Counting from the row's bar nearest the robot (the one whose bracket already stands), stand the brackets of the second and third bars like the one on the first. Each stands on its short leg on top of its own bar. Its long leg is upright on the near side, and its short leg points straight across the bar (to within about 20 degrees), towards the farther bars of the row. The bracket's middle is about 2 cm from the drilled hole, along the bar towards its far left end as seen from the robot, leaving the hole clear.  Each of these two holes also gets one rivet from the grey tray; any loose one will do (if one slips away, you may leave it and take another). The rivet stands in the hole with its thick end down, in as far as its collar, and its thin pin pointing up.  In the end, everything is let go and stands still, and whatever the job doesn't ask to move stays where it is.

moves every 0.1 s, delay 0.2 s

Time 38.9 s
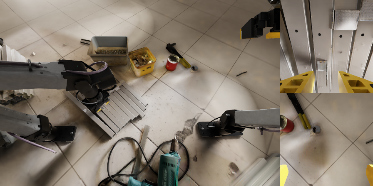C562 R608564342498587549600500504094 L456630297498600499566502575027

L501500500500500500492
hold
hold
hold
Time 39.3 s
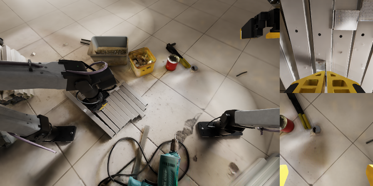C562 R608564342498587549600500504094 L456630297498600499566502575000

L502496500501500498500
L503491501502500496500
L504488503501500498500
L505485505500500500500
L506485505500522499500
L508488506500545498500
L505492504500563498500
L504493504500573498500
L504493504500578498500
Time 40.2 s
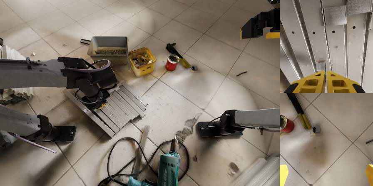C562 R608564342498587549600500504094 L456628298497600499581503558000

L504493504500580498500
L505492504500581498500
L505492504500581497500
L505492505500582497500
